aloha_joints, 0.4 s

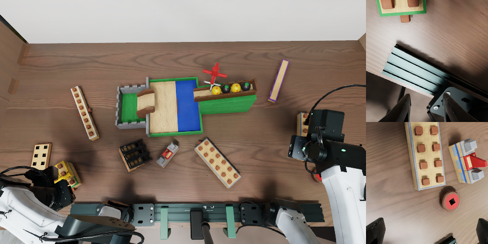R joints -10 60 49 -60 24 1, 196 -357 170, 21 -46 -87, -33 -87 38, 77. L joints 69 68 49 -73 -1 40, 52 405 135, -2 -2 -100, 52 -86 1, 29. Camera 60 37 806, 34 2 -94, 0 -100 -2
[1.212, 1.180, 0.861, -1.274, -0.016, 0.692, 0.32, -0.180, 1.048, 0.851, -1.047, 0.418, 0.022, 0.85]

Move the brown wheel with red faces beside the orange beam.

[1.210, 1.177, 0.900, -1.294, -0.006, 0.691, 0.31, -0.159, 0.970, 0.667, -0.899, 0.552, 0.409, 0.86]
